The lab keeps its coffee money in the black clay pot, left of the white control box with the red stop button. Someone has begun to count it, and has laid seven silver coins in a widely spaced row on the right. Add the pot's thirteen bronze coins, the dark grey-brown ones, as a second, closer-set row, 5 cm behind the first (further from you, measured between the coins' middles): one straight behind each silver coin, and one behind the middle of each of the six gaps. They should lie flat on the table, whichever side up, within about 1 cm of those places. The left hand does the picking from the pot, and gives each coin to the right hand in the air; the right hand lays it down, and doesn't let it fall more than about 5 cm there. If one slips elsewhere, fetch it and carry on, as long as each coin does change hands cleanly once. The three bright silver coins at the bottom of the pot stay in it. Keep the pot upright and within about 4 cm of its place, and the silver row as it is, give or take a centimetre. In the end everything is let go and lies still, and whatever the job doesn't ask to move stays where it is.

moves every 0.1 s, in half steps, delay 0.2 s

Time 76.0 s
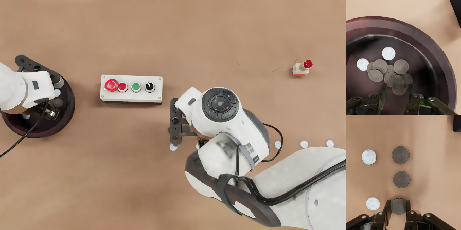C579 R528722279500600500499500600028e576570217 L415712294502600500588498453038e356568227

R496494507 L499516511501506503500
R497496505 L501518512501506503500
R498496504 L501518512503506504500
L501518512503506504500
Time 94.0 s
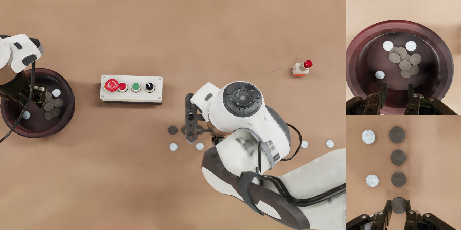C579 R538717281500600500499500600027e582566215 L412697296498598481599499486038e355566226

R501520503 L528528516505556494500
R501518503 L526530515505556494500
R501516503 L523532516505558494500
R501514503 L522530513505558494500
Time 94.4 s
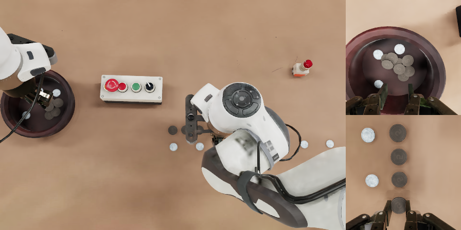C579 R538718280500600499499501600027e582567216 L414698297495599486593499463038e356567226

R501514503 L521530513505558494500
R500512504 L521528513505556494500
R500512504 L519528512505556494500
R500512504 L517528511505556494500
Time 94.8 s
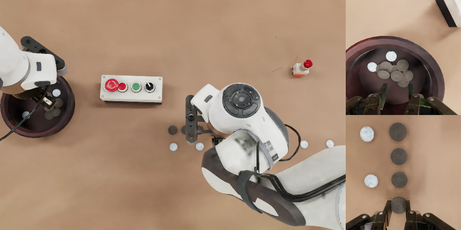C579 R538720280500600499499501600027e582567216 L417701298494599491578499437038e357568227

R498510504 L515528510505556494500
R498510504 L513528509505556494500
R498510504 L511528510505556494500
R498508504 L509528509505556494500
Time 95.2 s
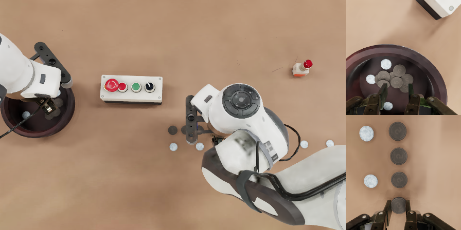C579 R538720280500600499499501600027e581568217 L419703298495600497558501419038e357568227

R499508502 L508528511505556494500
R501506503 L506530510505556494500
L506538510504546493500
L506542510501534494500
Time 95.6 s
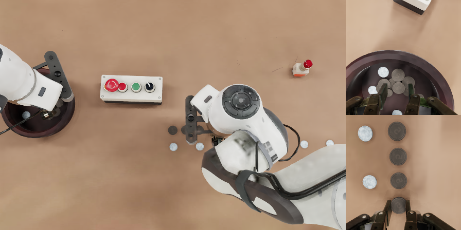C579 R538721280500600500499500600027e581568217 L420705299496600502538503408038e357568227

L506546510500526496500
L508542511499520497500
L508538511499514497500
L506532510499510497500
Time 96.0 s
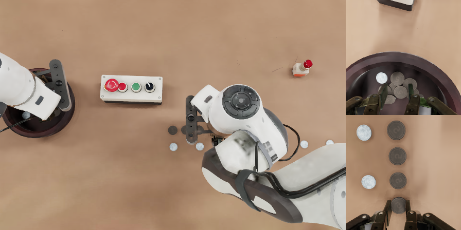C579 R538721281500600500499500600027e581568218 L420709299498600504523505403038e357569229

L505528512499508497500
L503524513499506497500
L502522514
L501520516
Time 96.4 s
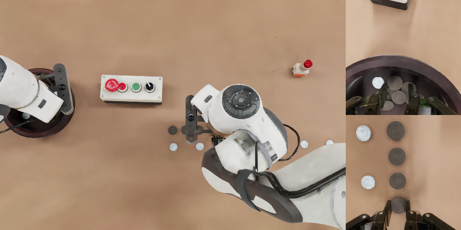C579 R538721281500600500499500600027e581568218 L421713298498600504520504402038e357570231

L501520516
L501518516
L502518514
L502518514
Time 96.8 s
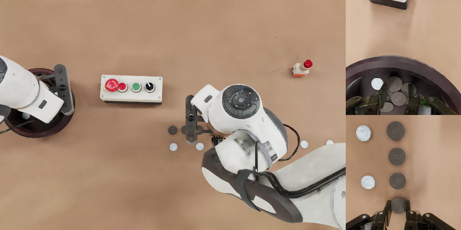C579 R538721281500600500499500600027e581568218 L420713298499600504519504402038e357571232

L502518514
L502518514
L501518516
L502518514
L503514513
L505508512
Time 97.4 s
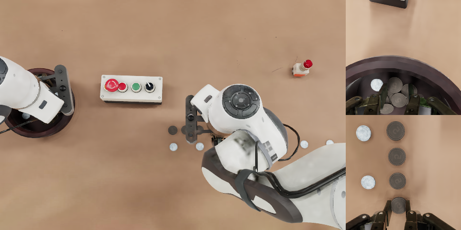C579 R538721281500600500499500600027e581568218 L420715299499600504519504402038e357571233

L504502509
L505502507
L504502506
L504502506
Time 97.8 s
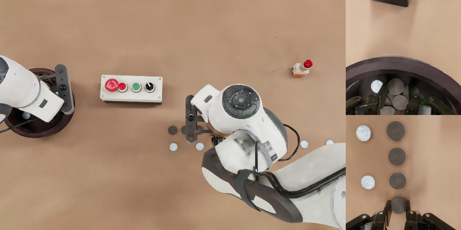C579 R538721281500600500499500600027e581568218 L420716299499600504519504402038e357572234

L504502506
L503502504
hold
hold
hold
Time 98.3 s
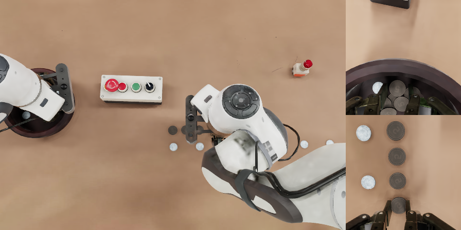C579 R538721281500600500499500600027e581568218 L421716300500600504518504402038e357572234

hold
R500498500500500500514 L498500499500500500462
R500498500500500500512 L498500499500500500462
R500498500500500500512 L498500499500500500462
R500498500500500500505 L496502498497500501477
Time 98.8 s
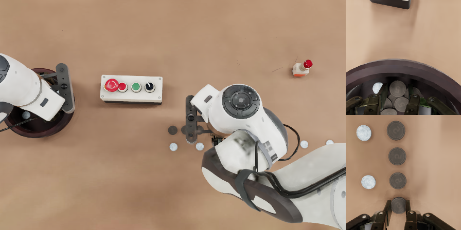C579 R538721281500600500499500600030e581568218 L421716300500600504518504402030e357572234

L495504497497500501491
L496502498
L496502496
L496502496
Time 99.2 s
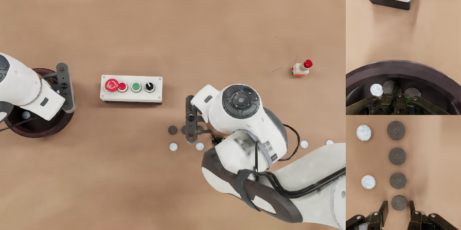C579 R538721281500600500499500600039e581568218 L421716300500600504517504402000e357573235

L496502496
L497502496
L497502496
L497502496
L497502496
L497502496
L500502496
L500502496
L500502496
L500502496
L500500496500498500538
L500500496500498500538
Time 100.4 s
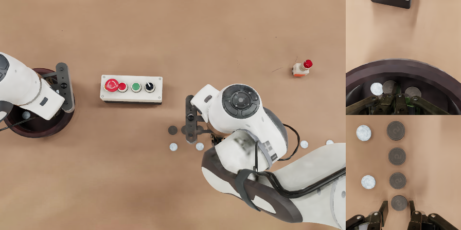C579 R538721281500600500499500600039e581568218 L421716301500600504517504402000e357573235

L500500496500498500538
L501500498500498500526
L504500496500500500514
L507500495
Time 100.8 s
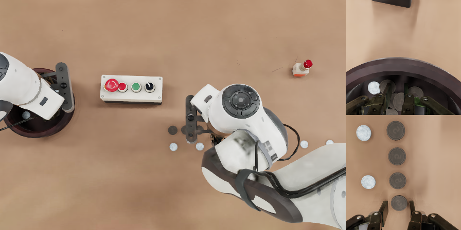C579 R538721281500600500499500600039e581568218 L420716301499600504518504402030e357573235

L510498494
L510500494
L510500494
L509500496
L509500496
L509500496
L508500497
L505500498
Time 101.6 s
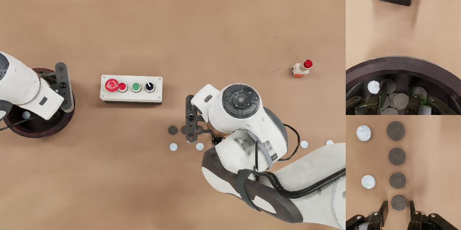C579 R538721281500600500499500600039e581568217 L420716300499600503518504402038e357573235

L504500500
hold
hold
hold
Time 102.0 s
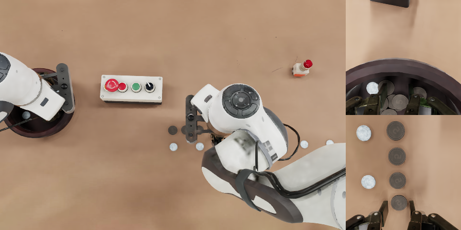C579 R538721281500600500499500600039e581568217 L420716300499600503517504402038e357573235

L498474499500494500500
L495450497498490499500
L493444496497474501500
L489438499496462503500
L484438505497452505500
L485440508497446505500
L485444508496444507500
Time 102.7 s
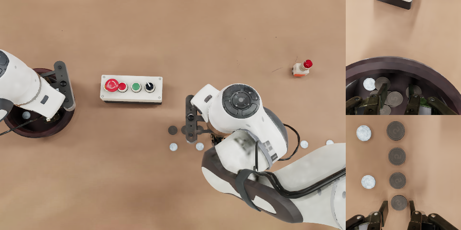C579 R538721281500600500499500600039e581568217 L420713298498600499531500405038e357571233

L487448509496444507500
L484450510496444507500
L483450512496444507500
L479450512497444505500
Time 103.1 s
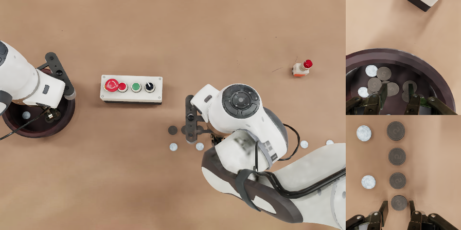C579 R538721281500600500499500600039e581568217 L419710297496600494555497417038e357570231

L478450513497444505500
L476450512496444507500
L475450510496444507500
L475450510496444507500
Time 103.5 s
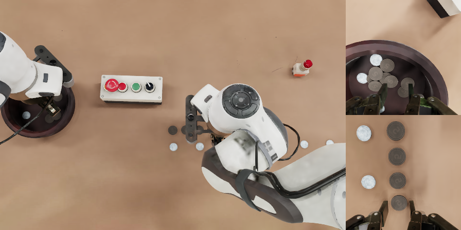C579 R538721281500600500499500600039e581568218 L418708296496599489573496432038e357570231

L475452510496444507500
L475452510496444507500
L475452510496444507500
L474454507497444505500
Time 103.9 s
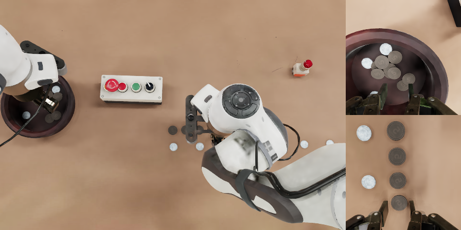C579 R538721281500600500499500600039e581568218 L415705295496599483590496457038e357569230

L474454507497444505500
L470454505496442507500
L469454504495442506500
L474458507497458505500
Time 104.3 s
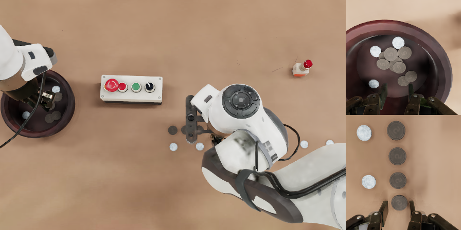C579 R538721281500600500499500600039e581568218 L413703295498598479598498483038e356569229

L481462511501474503500
L487466512504486502500
L490468511504492502500
L491468509504494502500
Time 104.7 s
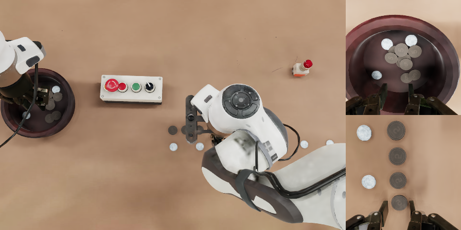C579 R538721281500600500499500600039e581568218 L411702294500597476600500498038e355568228

L491468509503494499500
L491470509
L490478506
L494488504
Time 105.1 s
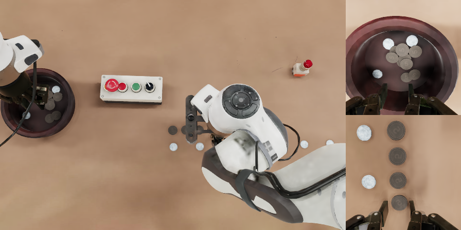C579 R538721281500600500499500600039e581568218 L411699295501597477600499500038e355567227

L496500498
L499508497
L500510496
L499510497
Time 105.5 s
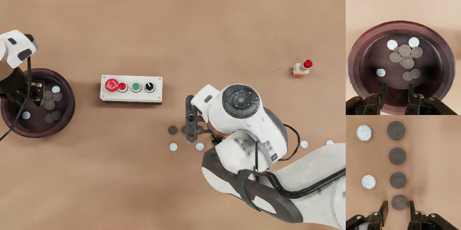C579 R538721281500600500499500600039e581568218 L410696296501598478600499501038e354566225

L501508498
L502506501
L503506504
L503504504
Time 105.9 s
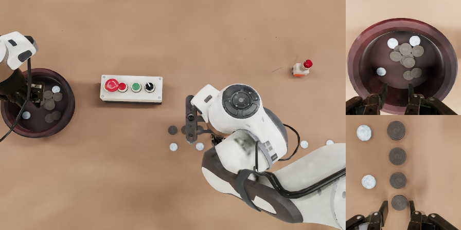C579 R538721281500600500499500600039e581568217 L409697295500597477600500501038e355566225

L503504504
L504504504
L504502504
L504502506
L504500506
L503500504
hold
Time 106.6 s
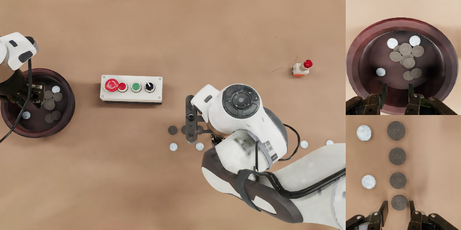C579 R538721281500600500499500600039e581568217 L409698295501597477600500501038e355566226

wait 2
L511510505509510500500
L520522510519520498500
L522534509526530497500
L514542503530536502500
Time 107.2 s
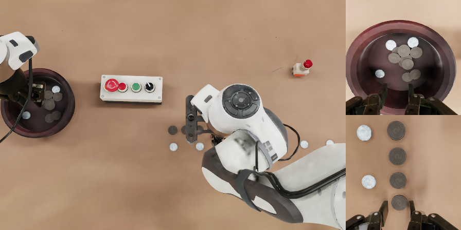C579 R538721281500600500499500600039e581568217 L412698297502598481600497498038e355567226

L504546500532538503500
L498544499532538503500
L492546498526530502500
L488542496519522503500
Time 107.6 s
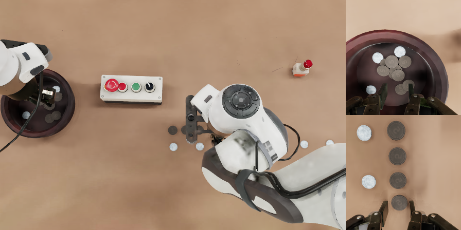C579 R538721281500600500499500600039e581568217 L416705298502600495598497481038e357567226

L487538498514516503500
L488534501512512504500
L490524502509510504500
L491518500506506505500
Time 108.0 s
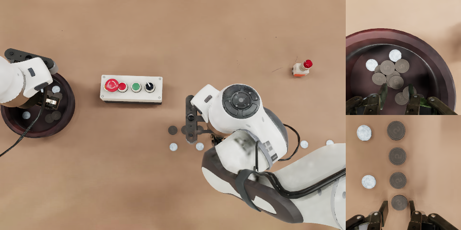C579 R538721281500600500499500600039e581568217 L416711298503600502596497473038e357568227

L491516500504504504500
L491512500504504504500
L491510500504504504500
L491508500504504504500
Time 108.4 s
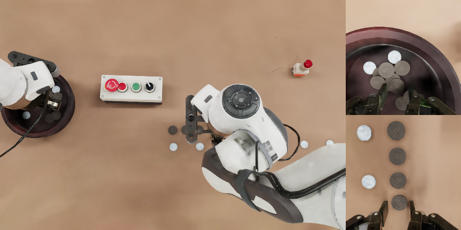C579 R538721281500600500499500600039e581568217 L415713298503600503596498471038e358569228

L493508501504502504500
L493506501504502504500
L493506501504502504500
L494506499504502504500
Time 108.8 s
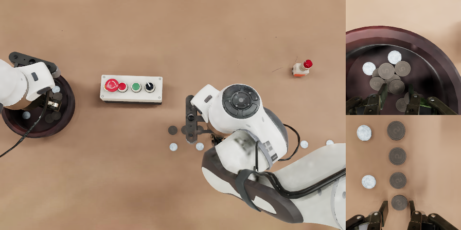C579 R538721281500600500499500600039e581568217 L415714298503600503596498471038e358569229

L494504499504502504500
L496504500504502504500
L495504502504502504500
L493504501504502504500
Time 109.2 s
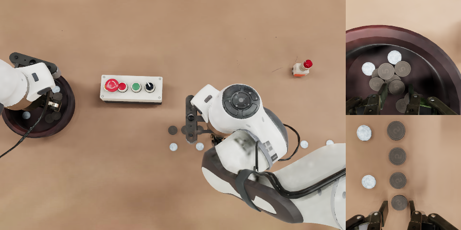C579 R538721281500600500499500600039e581568217 L415715298503600503596498470038e358569229

L496504500
L496504500
L496504500
L496504500
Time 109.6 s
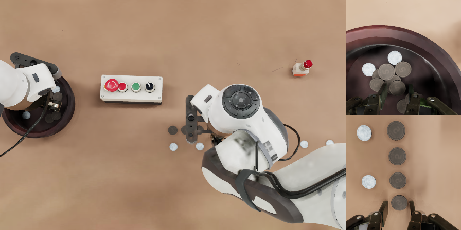C579 R538721281500600500499500600039e581568217 L415715298503600503595499469038e359570230

L496502498
hold
hold
hold
